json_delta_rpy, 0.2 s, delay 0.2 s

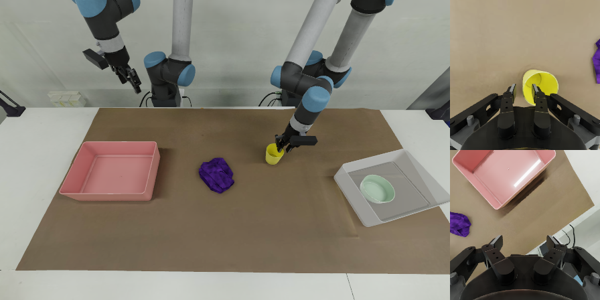R 336 -411 301, -1 -1 -100, -66 -76 1, 85. L 492 208 87, 1 -12 -99, 6 -99 12, 32. Camera 979 -61 798, -56 1 -83, 2 100 0

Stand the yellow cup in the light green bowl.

{"left": {"position": {"x": -0.1, "y": 0.4, "z": 1.2}, "rotation": {"roll": -0.2, "pitch": 0.1, "yaw": 0.0}, "grip": 0.23}}
